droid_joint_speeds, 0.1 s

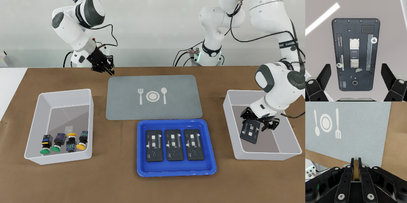R joints 10 -32 7 -161 41 129 -13, 319 -208 116, -3 47 -88, 6 -88 -47, 11. L joints -13 20 17 -114 -8 132 40, 599 479 24, -2 0 -100, -48 -88 1, 87. Camera 1037 -33 853, -58 3 -81, 3 100 2

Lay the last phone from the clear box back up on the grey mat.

[0.00, 0.00, 0.00, 0.00, 0.00, 0.00, 0.00, 1.00, 0.01, 0.04, -0.01, -0.01, -0.02, 0.05, 0.01, 0.00]
